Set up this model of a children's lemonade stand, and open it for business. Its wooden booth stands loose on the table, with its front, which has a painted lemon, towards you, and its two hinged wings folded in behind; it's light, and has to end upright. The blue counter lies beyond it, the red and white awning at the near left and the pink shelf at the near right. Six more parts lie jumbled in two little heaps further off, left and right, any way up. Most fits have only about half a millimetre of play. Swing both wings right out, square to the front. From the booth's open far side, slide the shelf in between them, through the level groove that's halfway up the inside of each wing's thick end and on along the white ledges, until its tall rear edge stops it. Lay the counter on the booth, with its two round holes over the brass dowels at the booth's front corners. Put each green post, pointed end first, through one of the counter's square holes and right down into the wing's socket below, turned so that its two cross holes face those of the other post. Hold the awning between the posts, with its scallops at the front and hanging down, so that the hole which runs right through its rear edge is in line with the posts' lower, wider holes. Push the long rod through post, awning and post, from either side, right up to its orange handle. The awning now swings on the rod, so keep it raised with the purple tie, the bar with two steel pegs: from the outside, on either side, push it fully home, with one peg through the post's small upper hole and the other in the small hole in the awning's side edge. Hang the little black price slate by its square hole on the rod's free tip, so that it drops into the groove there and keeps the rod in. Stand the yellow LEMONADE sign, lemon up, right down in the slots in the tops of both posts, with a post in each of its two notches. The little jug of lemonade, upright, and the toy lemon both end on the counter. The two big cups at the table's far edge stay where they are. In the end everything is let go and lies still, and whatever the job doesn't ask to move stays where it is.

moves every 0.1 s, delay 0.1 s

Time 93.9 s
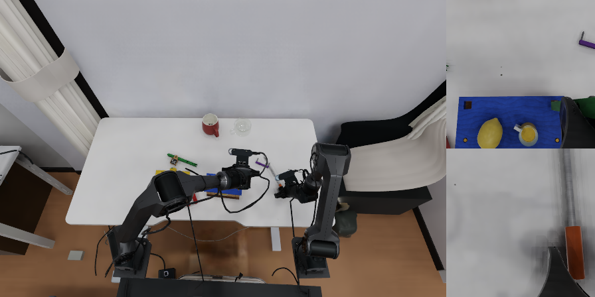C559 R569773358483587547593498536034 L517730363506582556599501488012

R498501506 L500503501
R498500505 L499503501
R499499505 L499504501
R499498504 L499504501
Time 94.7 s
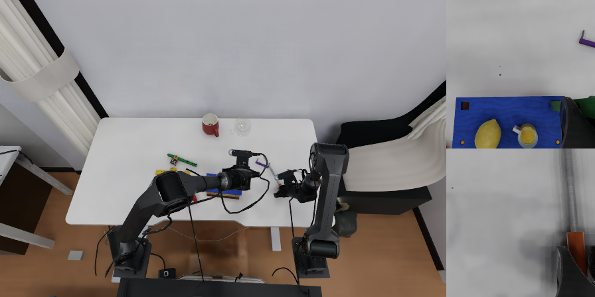C559 R568773359483586548593498536011 L517731363506582557599501488012

R499499502501500500490 L498505502
R499499501501500500490 L499505503
R500499500500500500490 L499506503
L498505503
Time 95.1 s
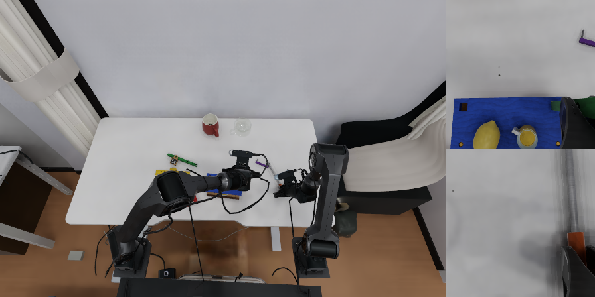C559 R568773359483586549593498536011 L517733363506582557599501487012

L498502503
L498501502
L498500503
L498500503
L499500502
L499500502
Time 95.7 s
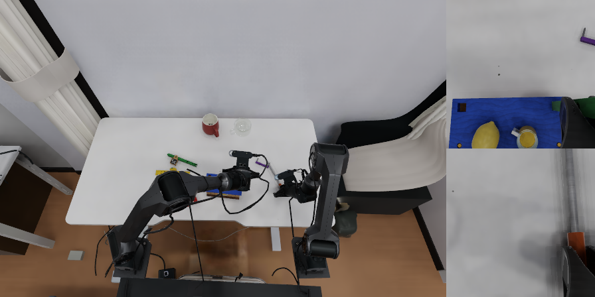C559 R568773359483586549593498536011 L517734364506582556599501487012

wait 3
L500503500500499500509
L499507500
L499510500
L499512500
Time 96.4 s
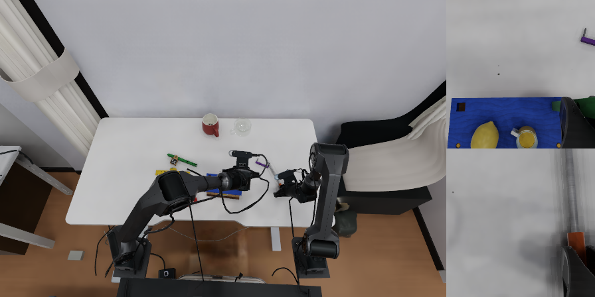C559 R568773359483586549593498536011 L517734364506582556599500489012

L498512500
L498513499500501501500
L498511499
L499509499
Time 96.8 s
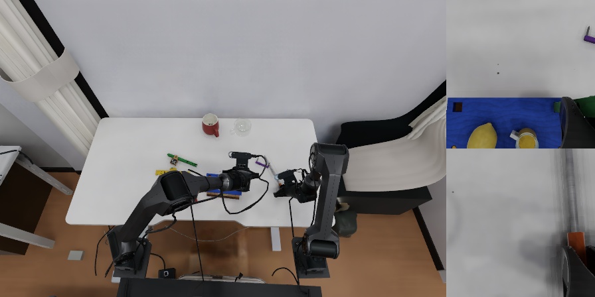C559 R568773359483586549593498536011 L517737364506582556599500489012

L498510499
L498512498
L498512498
L498511498
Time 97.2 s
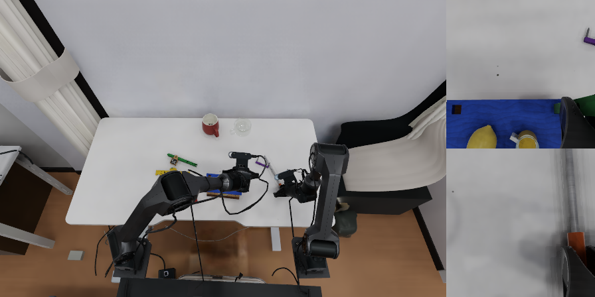C559 R568773359483586549593498536011 L517737365506582558599500489012

L498511497
L498511496
L498511497
L498511497
L498510497
L498510496
